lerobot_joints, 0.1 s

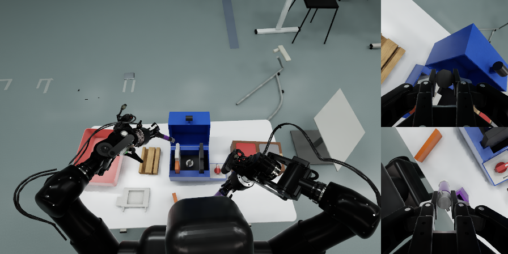R joints 146 -49 -45 116 -59 48 24, 234 -127 279, -2 37 -93, 83 -51 -23, 21. L joints -130 36 48 -87 -28 -13 27, 488 159 296, 51 -30 -81, 44 -72 54, 27. Camera 32 2 1157, 49 -1 -87, -3 -100 -1
{"right_j1.pos": 146.1, "right_j2.pos": -48.8, "right_j3.pos": -45.2, "right_j4.pos": 115.9, "right_j5.pos": -58.6, "right_j6.pos": 48.3, "right_j7.pos": 24.3, "right_grip.pos": 24, "left_j1.pos": -130.0, "left_j2.pos": 35.8, "left_j3.pos": 47.9, "left_j4.pos": -86.6, "left_j5.pos": -28.0, "left_j6.pos": -13.2, "left_j7.pos": 27.2, "left_grip.pos": 31}

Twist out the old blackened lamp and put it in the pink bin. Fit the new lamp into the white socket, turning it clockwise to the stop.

{"right_j1.pos": 141.0, "right_j2.pos": -49.9, "right_j3.pos": -48.4, "right_j4.pos": 113.6, "right_j5.pos": -48.0, "right_j6.pos": 43.9, "right_j7.pos": 21.9, "right_grip.pos": 0, "left_j1.pos": -128.8, "left_j2.pos": 44.6, "left_j3.pos": 51.0, "left_j4.pos": -88.0, "left_j5.pos": -31.7, "left_j6.pos": -11.4, "left_j7.pos": 27.1, "left_grip.pos": 0}
